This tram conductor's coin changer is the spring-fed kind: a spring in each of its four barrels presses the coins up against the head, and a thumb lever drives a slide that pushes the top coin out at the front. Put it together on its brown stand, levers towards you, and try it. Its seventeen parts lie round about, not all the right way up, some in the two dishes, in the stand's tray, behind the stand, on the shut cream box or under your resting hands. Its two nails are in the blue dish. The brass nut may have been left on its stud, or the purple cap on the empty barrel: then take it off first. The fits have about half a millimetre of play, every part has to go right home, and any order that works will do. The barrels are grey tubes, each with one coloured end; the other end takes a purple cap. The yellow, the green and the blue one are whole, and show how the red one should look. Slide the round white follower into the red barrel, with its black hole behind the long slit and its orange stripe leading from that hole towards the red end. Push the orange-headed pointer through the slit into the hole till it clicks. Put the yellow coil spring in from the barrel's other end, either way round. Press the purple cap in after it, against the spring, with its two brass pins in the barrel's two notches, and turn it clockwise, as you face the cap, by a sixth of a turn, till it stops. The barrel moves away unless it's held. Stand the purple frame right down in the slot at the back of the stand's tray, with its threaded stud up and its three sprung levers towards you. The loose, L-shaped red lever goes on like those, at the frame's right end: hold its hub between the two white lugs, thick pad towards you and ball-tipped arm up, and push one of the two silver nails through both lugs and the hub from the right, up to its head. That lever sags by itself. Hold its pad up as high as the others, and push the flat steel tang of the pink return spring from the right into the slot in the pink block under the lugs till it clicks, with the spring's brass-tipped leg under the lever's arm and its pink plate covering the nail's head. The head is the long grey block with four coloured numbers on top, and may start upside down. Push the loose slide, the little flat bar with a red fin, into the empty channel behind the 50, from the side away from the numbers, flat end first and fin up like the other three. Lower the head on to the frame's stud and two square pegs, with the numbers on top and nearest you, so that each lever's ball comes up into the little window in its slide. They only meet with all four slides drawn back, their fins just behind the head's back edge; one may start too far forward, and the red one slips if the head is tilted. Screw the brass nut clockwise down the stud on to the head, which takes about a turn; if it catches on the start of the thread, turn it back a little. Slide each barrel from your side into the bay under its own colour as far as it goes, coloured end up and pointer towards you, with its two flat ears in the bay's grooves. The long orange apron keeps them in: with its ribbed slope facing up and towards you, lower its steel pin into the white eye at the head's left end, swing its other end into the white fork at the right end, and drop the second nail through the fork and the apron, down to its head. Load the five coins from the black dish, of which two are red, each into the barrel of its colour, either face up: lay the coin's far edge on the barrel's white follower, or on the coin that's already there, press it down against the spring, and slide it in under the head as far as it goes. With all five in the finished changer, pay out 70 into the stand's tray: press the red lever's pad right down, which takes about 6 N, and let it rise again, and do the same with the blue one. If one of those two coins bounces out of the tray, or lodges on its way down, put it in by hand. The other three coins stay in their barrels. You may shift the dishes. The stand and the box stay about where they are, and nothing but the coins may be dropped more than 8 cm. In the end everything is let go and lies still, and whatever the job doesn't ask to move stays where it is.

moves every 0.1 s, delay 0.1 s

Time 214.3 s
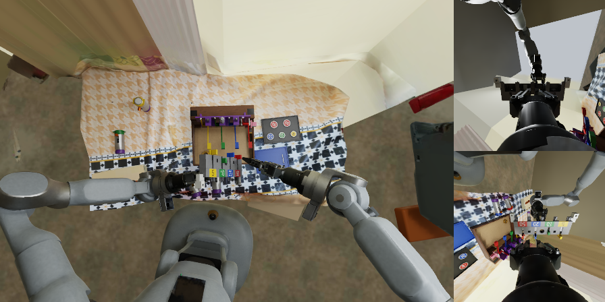C584 R511688265417542535454411498020e609614167 L497689254587454518547588501013e364662236

R492468498
R487483494500501500500
R482492491
R482498490
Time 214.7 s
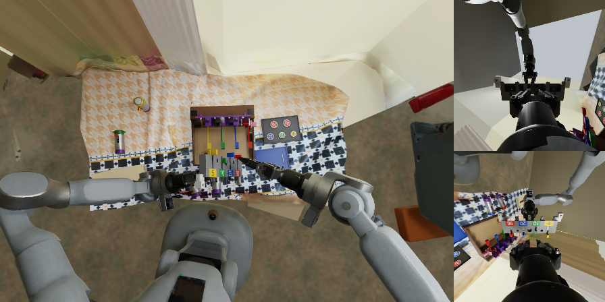C584 R506680263417542537454411498020e609612163 L497689254587454518547588501013e364662236

R485499492500501500500
R492499496
R496499497
hold
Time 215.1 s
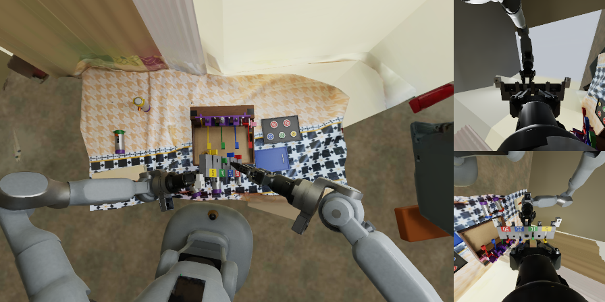C584 R502680261418542538454411499020e609611163 L497689254587454518547588501013e364662236

hold
R495502503
R491503504
R489503502
R491502501
